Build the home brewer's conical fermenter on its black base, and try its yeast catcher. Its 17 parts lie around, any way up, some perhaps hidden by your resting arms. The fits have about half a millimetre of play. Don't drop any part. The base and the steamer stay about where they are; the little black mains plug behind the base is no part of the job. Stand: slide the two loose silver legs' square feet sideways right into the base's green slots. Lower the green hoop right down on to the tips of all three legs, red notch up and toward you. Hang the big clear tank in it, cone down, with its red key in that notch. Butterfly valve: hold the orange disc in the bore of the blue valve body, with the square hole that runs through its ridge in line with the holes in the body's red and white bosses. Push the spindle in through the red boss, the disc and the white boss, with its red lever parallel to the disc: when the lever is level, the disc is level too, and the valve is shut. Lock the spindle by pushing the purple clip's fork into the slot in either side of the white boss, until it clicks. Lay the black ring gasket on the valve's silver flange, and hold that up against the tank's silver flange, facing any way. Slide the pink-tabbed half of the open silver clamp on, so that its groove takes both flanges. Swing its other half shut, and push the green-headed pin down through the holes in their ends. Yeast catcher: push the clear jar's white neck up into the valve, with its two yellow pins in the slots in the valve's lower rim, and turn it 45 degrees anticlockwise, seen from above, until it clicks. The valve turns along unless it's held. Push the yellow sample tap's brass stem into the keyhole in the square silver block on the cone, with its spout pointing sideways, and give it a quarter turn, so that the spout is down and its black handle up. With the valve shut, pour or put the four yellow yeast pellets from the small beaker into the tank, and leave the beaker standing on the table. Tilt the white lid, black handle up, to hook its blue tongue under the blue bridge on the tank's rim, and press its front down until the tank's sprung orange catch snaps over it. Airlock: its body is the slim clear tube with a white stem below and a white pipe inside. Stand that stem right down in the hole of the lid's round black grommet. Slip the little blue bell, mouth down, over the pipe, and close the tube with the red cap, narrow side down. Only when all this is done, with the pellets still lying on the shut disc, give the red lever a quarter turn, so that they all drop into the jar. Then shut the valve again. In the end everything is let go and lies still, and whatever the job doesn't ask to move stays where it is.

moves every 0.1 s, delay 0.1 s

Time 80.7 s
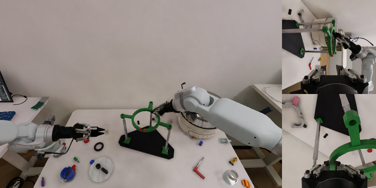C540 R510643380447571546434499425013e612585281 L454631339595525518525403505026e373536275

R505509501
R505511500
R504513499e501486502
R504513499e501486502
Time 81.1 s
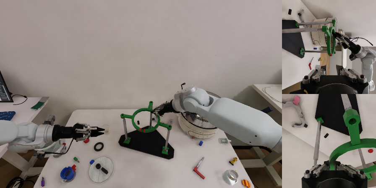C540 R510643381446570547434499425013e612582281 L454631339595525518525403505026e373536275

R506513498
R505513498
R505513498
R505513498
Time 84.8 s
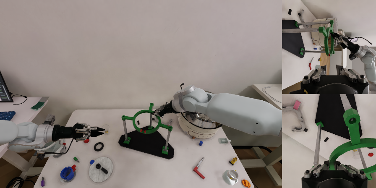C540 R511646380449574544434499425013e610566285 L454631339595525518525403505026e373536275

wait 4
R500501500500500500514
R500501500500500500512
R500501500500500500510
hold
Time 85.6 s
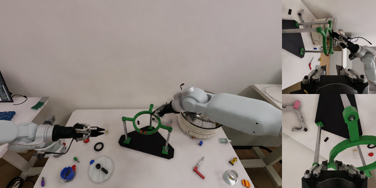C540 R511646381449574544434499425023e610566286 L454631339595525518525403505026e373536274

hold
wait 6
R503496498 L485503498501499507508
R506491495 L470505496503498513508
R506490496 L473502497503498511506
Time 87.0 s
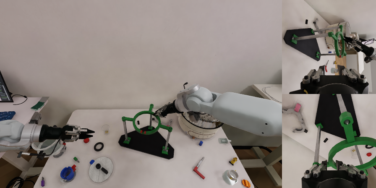C540 R515642377449574543434498425023e613562282 L439634337586545524546411501033e373526266

R507488497 L470512494502498513500
R503494498 L467513493502498514500
R501498499e499489500 L474510496502498511500
Re498488500 L474510495502498511500
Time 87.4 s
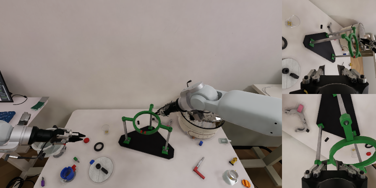C540 R517640376449574544434498425023e614559280 L427639336576559528561421500033e375520263

R500498500 L469512494503498513500e507486493
R499497500 L470511495503498512500
L470511494502498513500
Re497489501 L467512494502498514500
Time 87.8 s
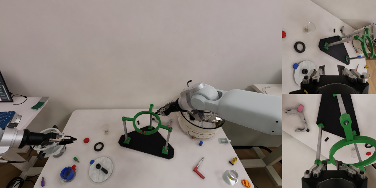C540 R517639376449574544434499425023e614556280 L415644334564570533574433499033e377516260

Re497488501 L472510494502498512500
L471510493502498512500e500493489
R499499501 L468510493502498514500e500493487
R499500500 L471508495502497512500
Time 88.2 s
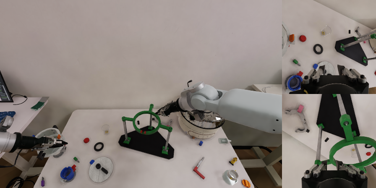C540 R517639376449574544434499425023e613554281 L401648332548579537586449499033e379512258

L472508495502498512500
Re497490501 L468509494503498514500
Re497490501 L473507494502498511500
L474508493501498511500
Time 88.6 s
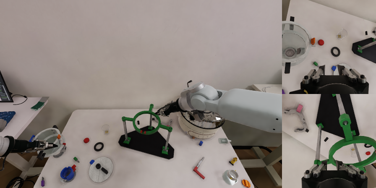C540 R517639376449574544434499425023e613553281 L390651331533585542593464500033e380509256

L468510494502498514500e499499495
L472510494502498512500e497501494
L475512494503498510500
L472515494502498512500
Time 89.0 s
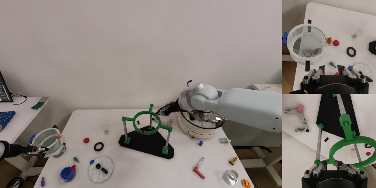C540 R517639376449574544434499425023e612552281 L377654330516587547598481501033e380509256

Re497492501 L473518492501498511500
Re497491501 L486512494500499506500
L491513495500499504500
L491514497501499504500
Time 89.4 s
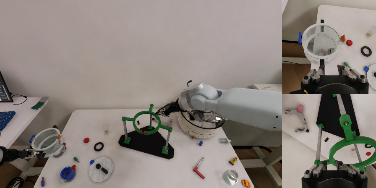C540 R517639376449574544434499425023e612550281 L369659329505587549600493504033e378512257

L492516496500499504500e490512501
L493513497500500503500e491510500
L495509499500500502500
L494508499500499502500
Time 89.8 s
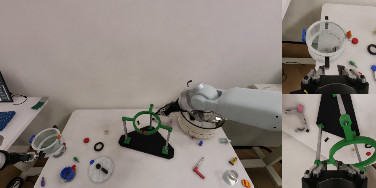C540 R517639376449574544434499425023e611550281 L366664328501587549600497504033e376515258

L495507499500500502500
L495508498500500502500
Re498494501 L495507499501500502500
Re497493501 L496506499500500502500
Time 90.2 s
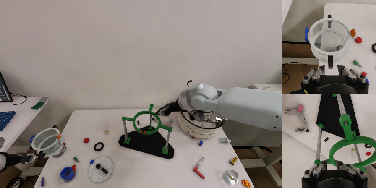C540 R516639376449574544434498425023e611550281 L364666327498587550600500505033e375517259

L498504499
L499502500
hold
hold
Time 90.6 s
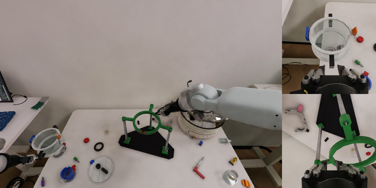C540 R517639376449574544434499425023e611548282 L364667327497587550600501505033e375517260

hold
hold
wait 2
L501508503
L501514505
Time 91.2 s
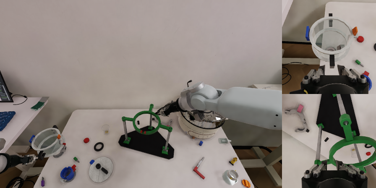C540 R517639376449574544434499425023e611548282 L364668328497587550600501505033e374519261

L502516506
L501512506
L501506504
L500505503
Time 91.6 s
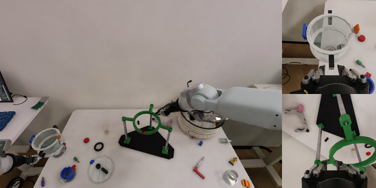C540 R517639376449574544434499425023e611548282 L364673330497587549600501505033e372523262

L499506503500500499500
L499507503
L500507504
L501507504
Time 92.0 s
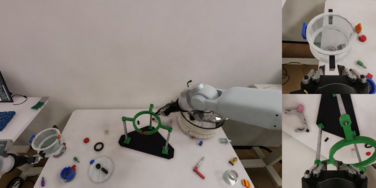C540 R517639376449574544434499425023e611548282 L364675331498587549600500505033e371525263

L500506503
L500503501
Le497502496
Le497502496
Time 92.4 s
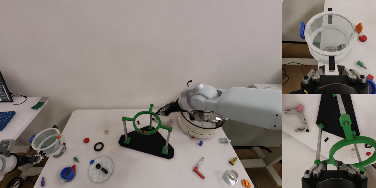C540 R517639376449574544434499425023e611548282 L364677331498587549600500504033e371527264

hold
L500499502
hold
L500499501500500500466
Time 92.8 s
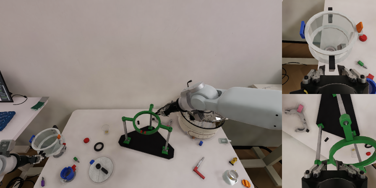C540 R517639376449574544434499425023e611548282 L364677332498587549600500505033e370527263

L500500500500500500466
L500500500500500500477
L500500500500500500487
L500500500500500500487
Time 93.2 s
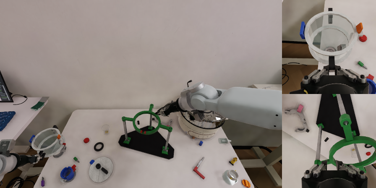C540 R517639376449574544434499425023e611548282 L364677332498587549600500505014e371525262

L500500500500500500487
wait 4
L500483500
L500467500
L507462508505498497490
L513467511510496493490
L521477510512494489490e487500469
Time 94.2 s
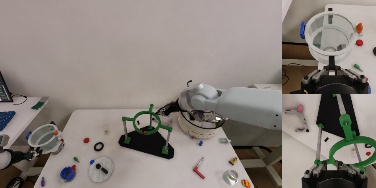C540 R517639376449574544434499425023e611548282 L367665332500585553600495507014e372520257

L523481512513493487490e483508469
L525482513513495486490
L525480513513498485490
L525479511512500484490
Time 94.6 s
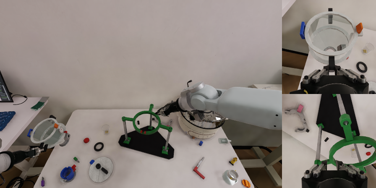C540 R517639376449574544434499425023e611548282 L377659336513574566596474511014e366523247

L525478510512502485490
L525477508511505485490
L525477506511507485490
L525477503510508487490
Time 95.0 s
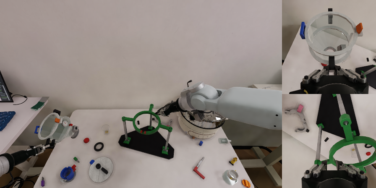C540 R517639376449574544434499425023e611548282 L389651338533558574587451499014e362528240

L527478500510510488490
L530478499510512489490e491516488
L530480498509513491490e491519489
L518486500506508495490
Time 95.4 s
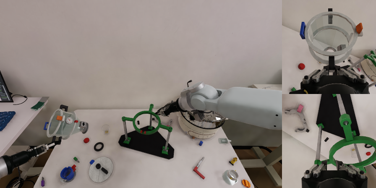C540 R517639376449574544434499425023e611548282 L402644336554543573577439479014e359534236

L520487502506508495490
L528484502508512494490
L524486502506510495490
L521488505506510497490
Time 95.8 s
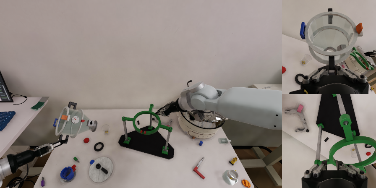C540 R517639376449574544434499425023e611548282 L411640336566534567569436465014e356541234

L529486505507513496490
L524486505506510496490
L522486508506510498490
L529485508507514498490
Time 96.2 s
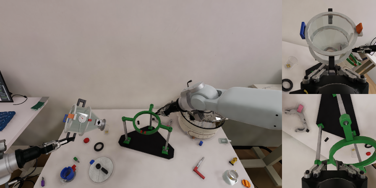C540 R517639376449574544434499425023e611548282 L421637336577528557560437450014e354552232

L522484508507510497490
L519482511507510498490
L527483509508515500490
L520480511508509498490
